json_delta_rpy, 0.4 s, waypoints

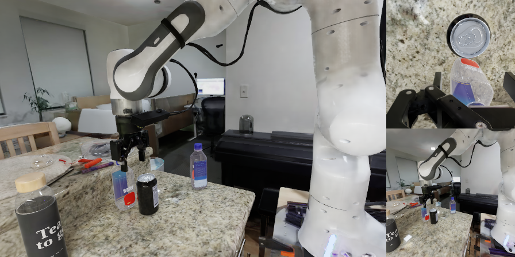R 552 84 158, -1 -2 -100, -1 100 -2, 78. Camera 117 538 420, 42 -87 -24, -90 -43 -2

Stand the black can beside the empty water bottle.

{"arm": {"position": {"x": -46.0, "y": -1.1, "z": 9.8}, "rotation": {"roll": 0.9, "pitch": -0.7, "yaw": -0.5}, "grip": 1.00}}
